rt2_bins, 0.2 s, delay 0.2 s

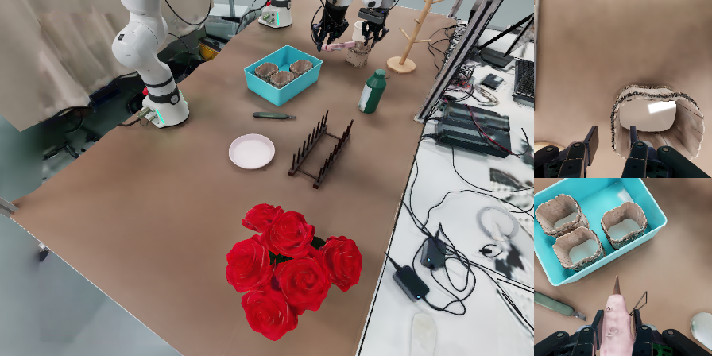R 532 -149 286, -18 17 -97, 70 72 0, 33. L 631 294 119, 0 -1 -100, -96 29 0, 35. Camera 826 -1098 776, -30 50 -81, 87 49 -2

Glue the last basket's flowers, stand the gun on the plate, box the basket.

0 128 128 128 128 128 128 254 128 128 118 128 128 128 150
